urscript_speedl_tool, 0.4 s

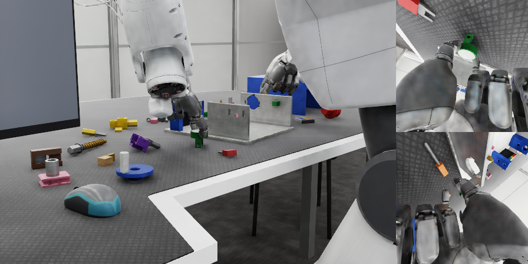R 185 189 1388, -44 89 -12, -15 -20 -97, 21, tips -50 -82 194, -47 -109 194, -28 -79 94, -8 -80 88, 11 -86 81. L -3 219 1075, 32 94 14, -39 0 92, 37, tips -51 76 191, -51 126 193, -26 85 90, -5 87 85, 13 92 75. Camera 251, 0 20 98, 100 0 0

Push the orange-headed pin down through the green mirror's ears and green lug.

speedl(in_tool([0.008, -0.004, 0.014, 0.04, 0.00, 0.03]), a=5) # right
rq_move(194) # right
set_thumb([0.000, 0.000, 0.000]) # right
set_index([0.000, 0.000, 0.000]) # right
set_middle([0.000, 0.000, 0.000]) # right
set_ring([0.000, 0.000, 0.000]) # right
set_little([0.000, 0.000, 0.000]) # right
speedl(in_tool([0.000, 0.000, 0.000, 0.00, 0.00, 0.00]), a=5) # left
rq_move(191) # left
set_thumb([0.000, 0.000, 0.000]) # left
set_index([0.000, 0.000, 0.000]) # left
set_middle([0.000, 0.000, 0.000]) # left
set_ring([0.000, 0.000, 0.000]) # left
set_little([0.000, 0.000, 0.000]) # left
